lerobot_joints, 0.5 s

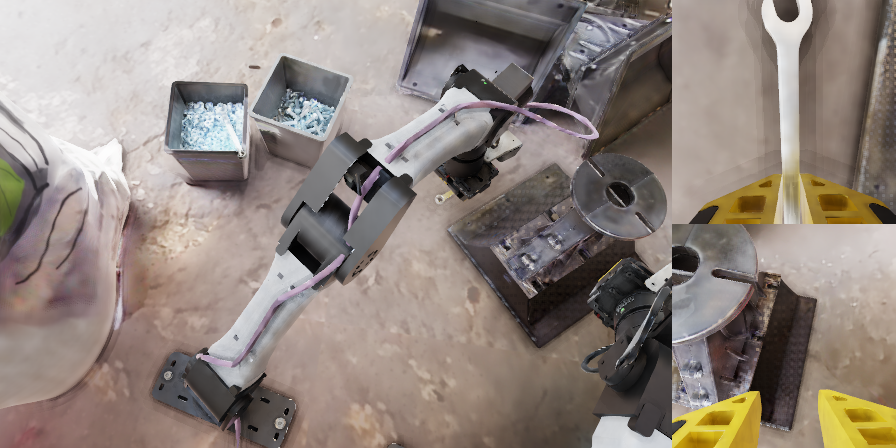R joints -14 59 61 -49 6 6, 280 -254 236, 64 -26 -72, -38 -93 0, 29. L joints -24 136 116 -63 7 8, 441 -45 35, 7 -16 -98, -54 -83 10, 8. Camera 17 30 785, 35 11 -93, 37 -93 3
{"right_j1.pos": -13.5, "right_j2.pos": 59.4, "right_j3.pos": 61.5, "right_j4.pos": -48.5, "right_j5.pos": 6.1, "right_j6.pos": 6.3, "right_grip.pos": 31, "left_j1.pos": -23.7, "left_j2.pos": 136.3, "left_j3.pos": 116.4, "left_j4.pos": -63.0, "left_j5.pos": 6.9, "left_j6.pos": 8.5, "left_grip.pos": 9}

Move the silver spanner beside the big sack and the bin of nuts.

{"right_j1.pos": -13.5, "right_j2.pos": 59.4, "right_j3.pos": 61.5, "right_j4.pos": -48.5, "right_j5.pos": 6.1, "right_j6.pos": 6.3, "right_grip.pos": 32, "left_j1.pos": -10.3, "left_j2.pos": 101.6, "left_j3.pos": 74.3, "left_j4.pos": -50.5, "left_j5.pos": 10.6, "left_j6.pos": 22.0, "left_grip.pos": 0}
